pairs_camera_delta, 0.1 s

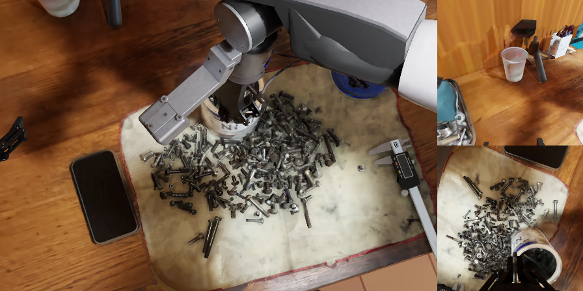R 12 -46 934, -9 36 93, -61 -76 24, 5. L -334 -33 980, 11 -61 79, 99 12 -5, 70. Camera 1056, 0 -29 -96

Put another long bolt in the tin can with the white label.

R: position x=-4 y=-33 z=+8 rotation rx=+3.7 ry=+3.7 rz=-1.2 grip=-5
